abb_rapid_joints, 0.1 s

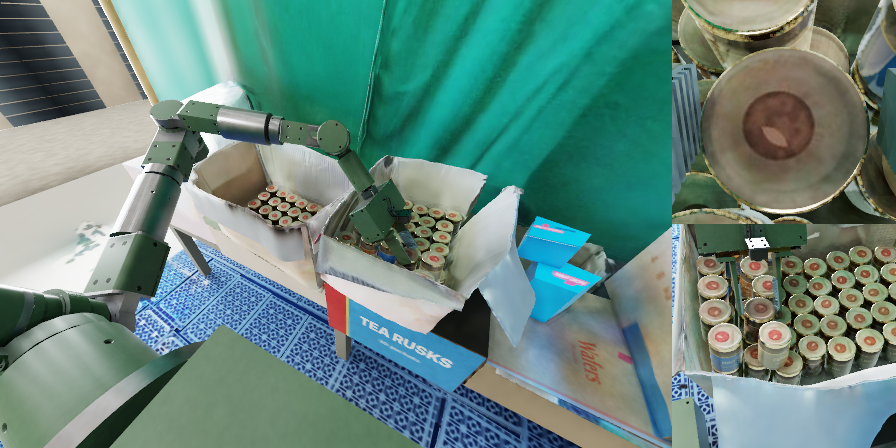R joints 45 40 -12 -99 145 56 -26, 478 -191 485, 23 80 -55, 96 -28 0, 86. L joints -23 62 15 -103 -135 47 31, 513 60 198, -11 -66 -74, -99 4 11, 52. Torso joints 566. Base. Head 29 40. Camera 131 30 583, 67 37 -65, 46 -89 -3
T_ROB_R: MoveAbsJ [45.3,39.8,-12.3,-99.0,145.4,55.7,-26.5], vmax, fine, tool0;
T_ROB_R: g_MoveTo 85.9;
T_ROB_L: MoveAbsJ [-23.3,62.3,15.2,-102.8,-135.2,46.7,30.8], vmax, fine, tool0;
T_ROB_L: g_MoveTo 52.4;
Set_torso [565.9];
Set_base [0.0,0.0,0.0];
Set_head [28.6,40.1];

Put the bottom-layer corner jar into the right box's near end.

T_ROB_L: MoveAbsJ [-23.6,62.3,14.7,-102.3,-135.8,47.2,30.9], vmax, fine, tool0;
T_ROB_L: g_MoveTo 63.2;
Set_head [28.6,40.0];
